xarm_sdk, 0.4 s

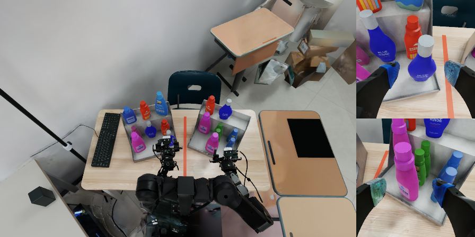R 267 -202 267, 93 10 -35, 11 -99 1, 60. L 333 109 224, 90 10 -42, 11 -99 0, 61. Camera -180 11 1345, 51 3 -86, 3 -100 -2
right.set_servo_cartesian([266.6, -201.7, 266.8, 178.3, -69.3, 7.8])
right.set_gripper_position(551)
left.set_servo_cartesian([333.0, 108.6, 224.4, -179.7, -65.0, 6.0])
left.set_gripper_position(564)

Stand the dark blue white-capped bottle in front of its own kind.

right.set_servo_cartesian([262.3, -211.6, 273.8, 179.1, -69.7, 6.0])
right.set_gripper_position(562)
left.set_servo_cartesian([333.0, 108.7, 224.4, -179.8, -65.0, 6.1])
left.set_gripper_position(558)
